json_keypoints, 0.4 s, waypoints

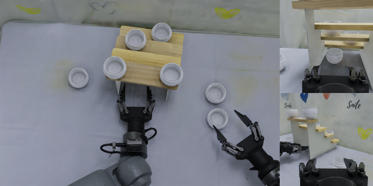R 389 -303 97, 77 58 -26, 60 -80 0, 76. L 495 -45 34, 96 4 -28, 5 -100 1, 66. Camera 118 -74 1355, 26 1 -97, 5 -100 0
{"right": {"points": [296.5, -372.7, 128.1, 360.1, -264.4, 97.3, 418.0, -341.0, 97.1]}, "left": {"points": [379.8, -50.4, 67.2, 496.9, -88.5, 34.2, 493.0, -2.3, 33.4]}}

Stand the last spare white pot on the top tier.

{"right": {"points": [297.2, -373.4, 128.1, 359.8, -264.7, 97.2, 418.2, -340.6, 96.9]}, "left": {"points": [427.8, -64.9, 61.4, 546.6, -97.0, 28.1, 538.5, -11.2, 28.0]}}
